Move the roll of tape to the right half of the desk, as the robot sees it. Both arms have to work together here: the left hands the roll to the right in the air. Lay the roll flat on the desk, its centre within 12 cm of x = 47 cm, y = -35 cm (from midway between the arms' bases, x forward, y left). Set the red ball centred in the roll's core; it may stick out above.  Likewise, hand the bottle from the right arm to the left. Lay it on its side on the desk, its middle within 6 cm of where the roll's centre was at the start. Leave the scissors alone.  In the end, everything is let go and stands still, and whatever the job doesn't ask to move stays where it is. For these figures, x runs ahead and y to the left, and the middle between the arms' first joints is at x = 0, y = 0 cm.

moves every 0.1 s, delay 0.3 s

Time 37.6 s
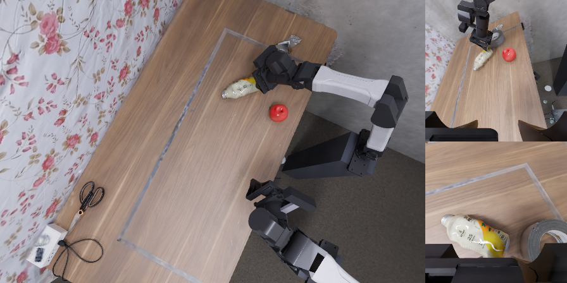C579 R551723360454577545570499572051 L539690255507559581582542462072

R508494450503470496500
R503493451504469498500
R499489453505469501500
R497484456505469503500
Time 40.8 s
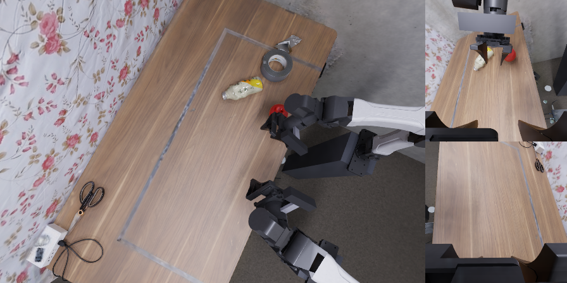C579 R547704300439572466423456546051 L539690255507559581582542462072

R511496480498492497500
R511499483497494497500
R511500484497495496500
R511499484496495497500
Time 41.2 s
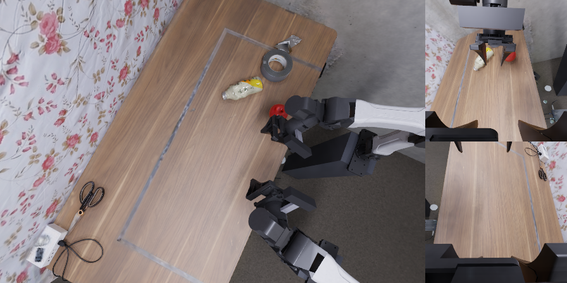C579 R547703298440572464421454540051 L539690255507559581582542462072

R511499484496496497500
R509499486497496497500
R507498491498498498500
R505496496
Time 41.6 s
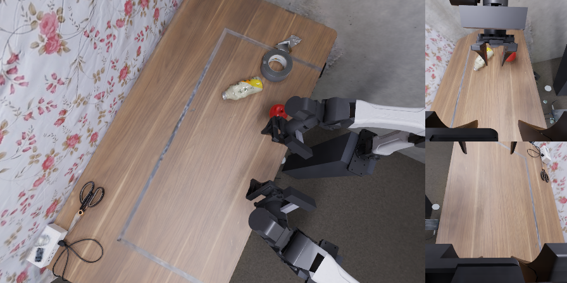C579 R548703296443572461419456539051 L539690255507559581582542462072

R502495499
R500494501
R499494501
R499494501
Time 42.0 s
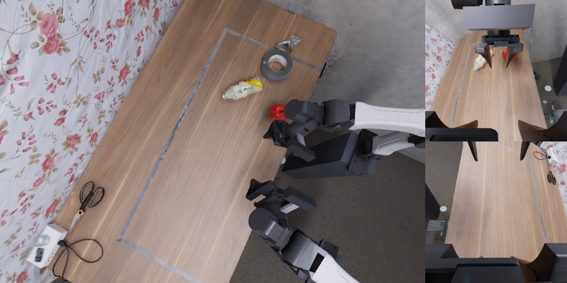C579 R550704294446573459417460538051 L539690255507559581582542462072

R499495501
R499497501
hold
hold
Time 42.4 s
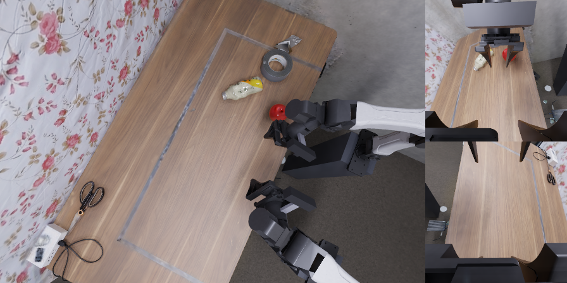C579 R550703294444573459418458538051 L539690255507559581582542462072

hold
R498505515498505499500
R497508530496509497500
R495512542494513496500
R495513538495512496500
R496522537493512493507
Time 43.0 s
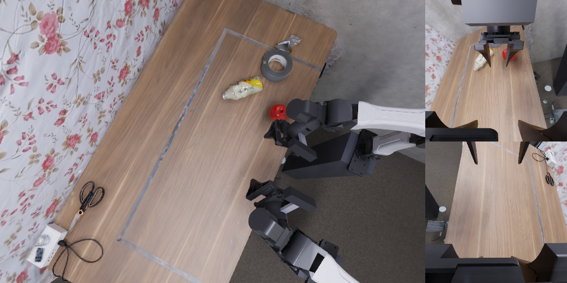C579 R550702295444572460418458540051 L539690255507559581582542462072

R496529535492512491507
R495530540491514491505
R498527535492512491500
R499526536492512492500
